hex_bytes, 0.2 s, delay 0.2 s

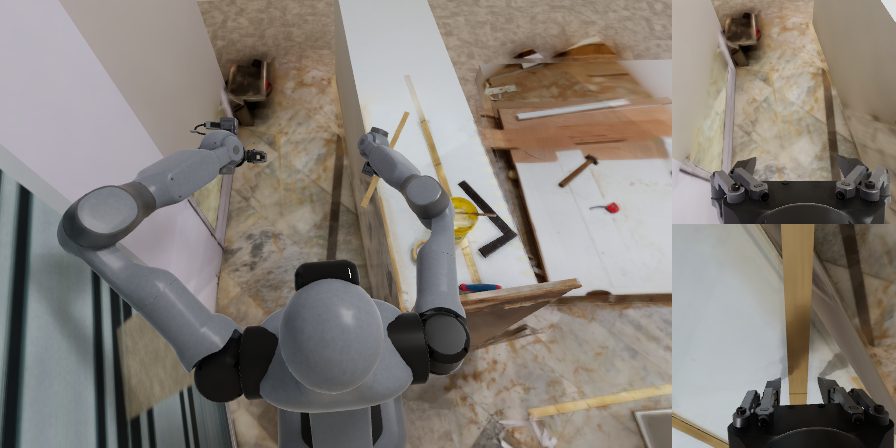R 174 1231 933, 22 84 49, -91 0 41, 42. L -292 994 758, 1 83 55, 100 2 -4, 90. Camera 1242, -1 89 46, 100 2 0

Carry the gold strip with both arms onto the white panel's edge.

7F68018057F580A7ECFFF800800800800800800000
